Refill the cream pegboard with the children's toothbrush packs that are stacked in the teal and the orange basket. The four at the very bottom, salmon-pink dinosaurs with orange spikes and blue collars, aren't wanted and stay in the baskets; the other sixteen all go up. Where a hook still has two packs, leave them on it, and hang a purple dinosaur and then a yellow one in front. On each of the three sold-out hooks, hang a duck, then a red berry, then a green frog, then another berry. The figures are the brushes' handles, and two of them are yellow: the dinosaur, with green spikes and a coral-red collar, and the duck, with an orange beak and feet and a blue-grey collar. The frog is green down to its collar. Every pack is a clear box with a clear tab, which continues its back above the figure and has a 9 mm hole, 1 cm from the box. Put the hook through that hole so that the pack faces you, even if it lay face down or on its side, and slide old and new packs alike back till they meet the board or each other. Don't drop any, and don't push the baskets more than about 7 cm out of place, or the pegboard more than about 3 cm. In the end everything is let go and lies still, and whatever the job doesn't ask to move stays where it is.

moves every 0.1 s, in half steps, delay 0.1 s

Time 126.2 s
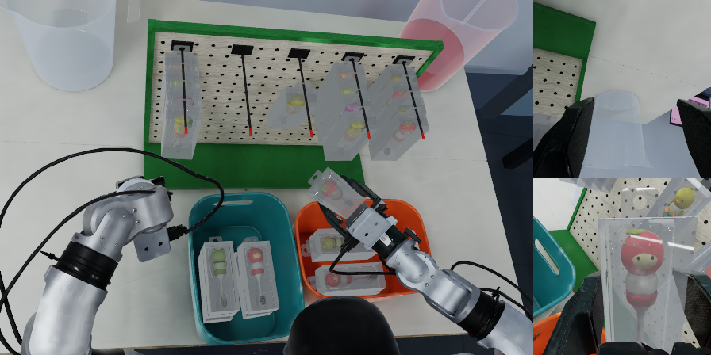C563 R566681332436518575557446562049e629665270 L490694327479589541410499457060e478659269

R466472501504528567490
R470470501503530566490
R472470502499530566490e458556589
R477472508497530560490e447560584
R483462513501530556490
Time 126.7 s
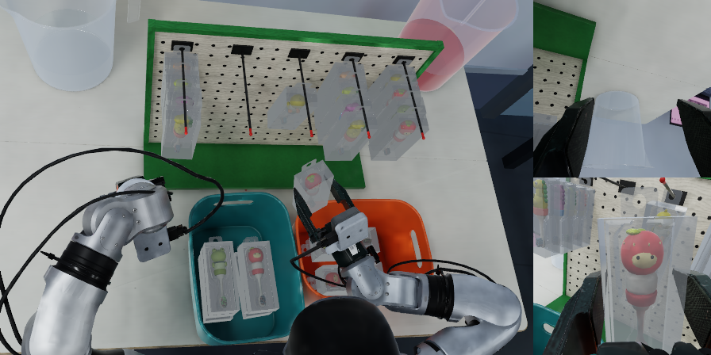C563 R556677332452492587587482546049e623671287 L490694327479589541410499457060e478659269

R492462527507528537490
R499480540506526519490
R505488533505518506490
R501488514506508502490
R502488502506502500490
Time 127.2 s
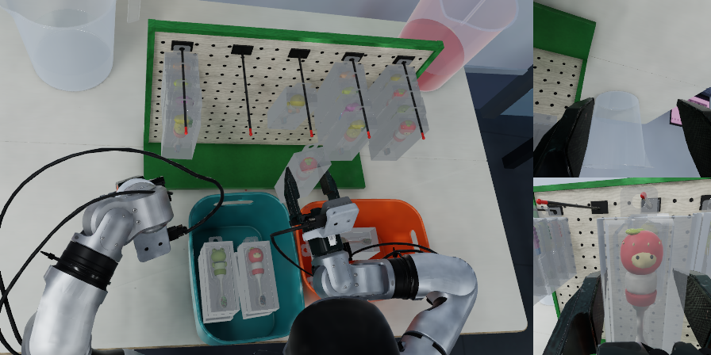C563 R554674338470484594595500531049e613679297 L490694327479589541410499457060e478659269

R498488498506500500490
R498488498506500500490
R498488498506500500490
R498490500
R498494500
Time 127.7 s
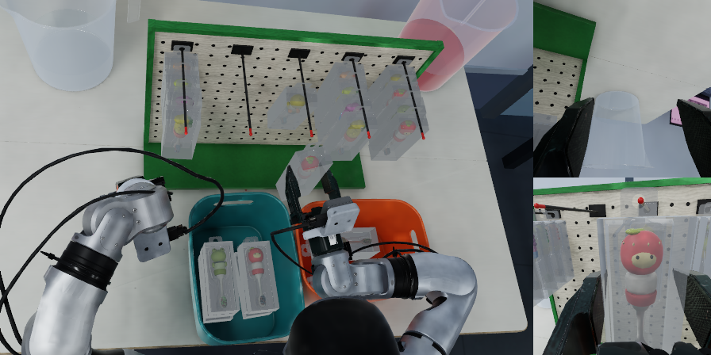C563 R554673338471482594595500530049e613679297 L490694327479589541410499457060e478659269

hold
hold
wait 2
R500500506
R501502514
R498502520
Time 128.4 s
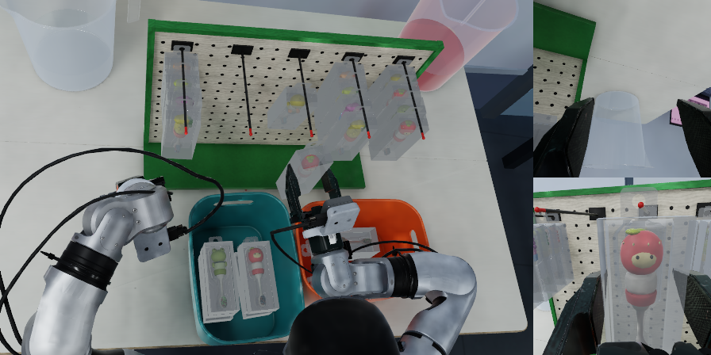C563 R554673339471481594596500530049e613679297 L490694327479589541410499457060e478659269

R498502522
R498502524
R498502524
R497504532
R497504536
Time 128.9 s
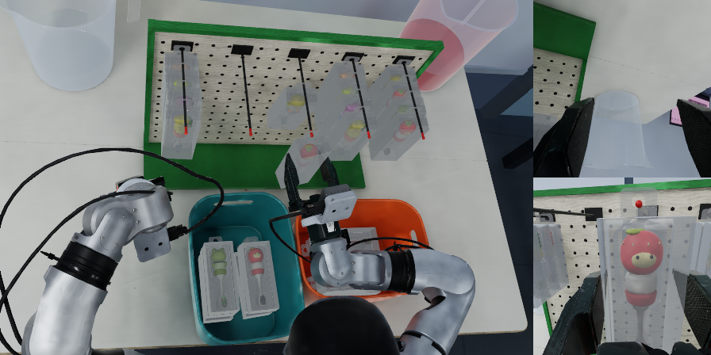C563 R554673343471481594595499530049e612679298 L490694327479589541410499457060e478659269

R496504544496510502490
R496502550494520500490
R496502554492526499490
R500504554490530497490
R498504554490530499490
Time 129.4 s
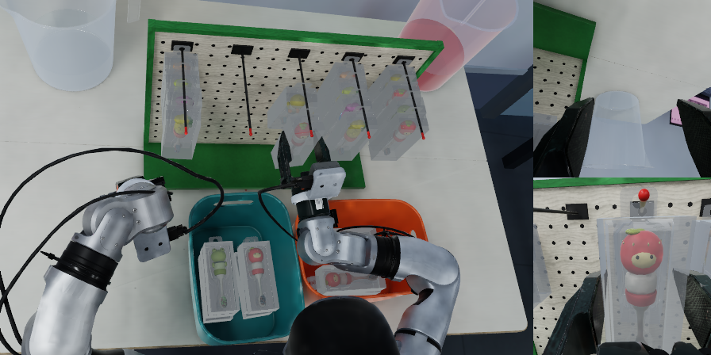C563 R552673353481483597598499519049e606679301 L490694327479589541410499457060e478659269

R498502554492530499490e446508518
R500502544494518500490e463510511
R501498532498508500490
R503498516
R501500508
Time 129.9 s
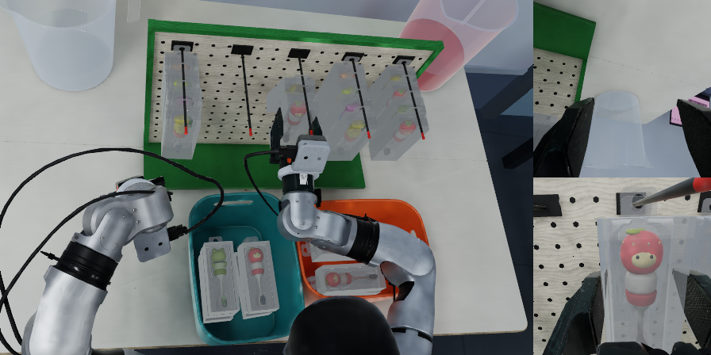C563 R551674362495487599600499505049e597680304 L490694327479589541410499457060e478659269

hold
hold
hold
hold
R500500500500500500520 L543512486489516493500
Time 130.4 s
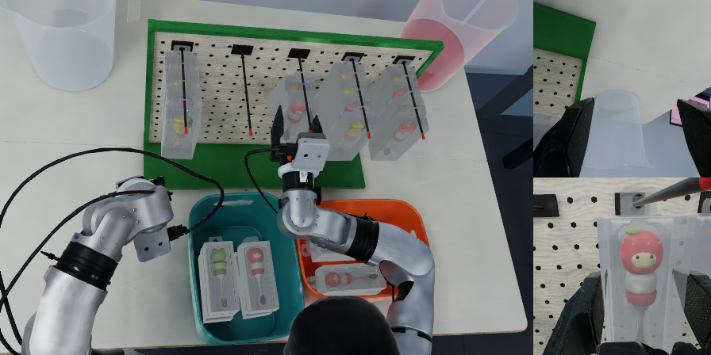C563 R551674363495487599600499505049e597680304 L490694327479589541410499457060e478659270

R500500500500500500520 L587522469477534486500
R503502468490494499517 L618530454469540481500
R501506436482486499500 L623528450469536481500
R503516416475476486500 L621526446469526487500
R499522416476470476500 L619524444468520493500
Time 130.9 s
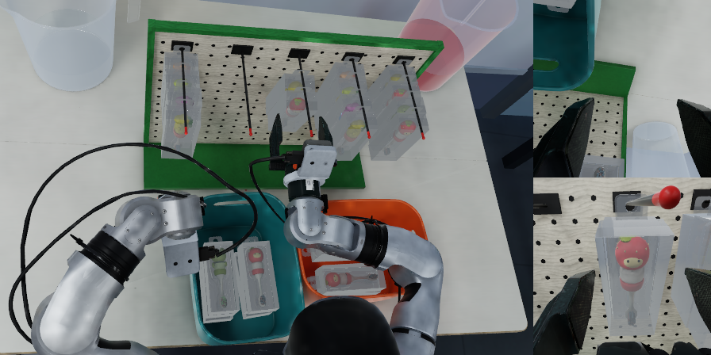C563 R552674359493491599600499506067e600679304 L506698321494595531403502476060e480658273

R504528430480462456500 L615518441467510507500
R507530444483458442500 L613516439467504515500
R516536453481454434500 L570508458479498512500e561462533
R518542455477454434500 L524504478490494505500e530466502
R529548460475458440500e553472442 L495504494496492502500
